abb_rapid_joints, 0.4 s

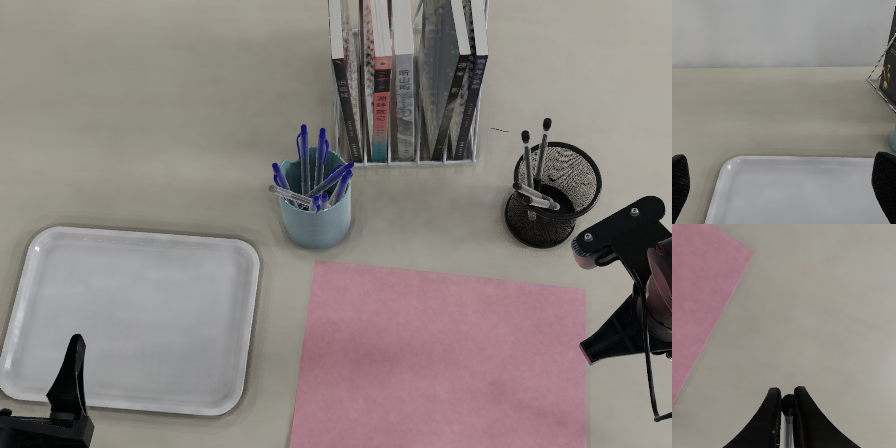R joints 12 81 -41 -14 51 -5, 231 -292 92, 10 -20 -98, 41 -88 22, 7. L joints -4 2 0 0 19 -1, 181 285 183, 96 -5 -26, -5 -100 0, 100. Camera 3 -4 853, 40 2 -92, 1 -100 -2
T_ROB_R: MoveAbsJ [12.2,80.9,-40.6,-13.8,51.1,-4.7], vmax, fine, tool0;
T_ROB_R: g_MoveTo 7.2;
T_ROB_L: MoveAbsJ [-4.1,1.7,-0.3,0.0,18.6,-1.2], vmax, fine, tool0;
T_ROB_L: g_MoveTo 99.6;

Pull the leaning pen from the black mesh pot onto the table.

T_ROB_R: MoveAbsJ [5.9,96.0,-46.4,-5.6,60.6,-14.3], vmax, fine, tool0;
T_ROB_R: g_MoveTo 0.0;
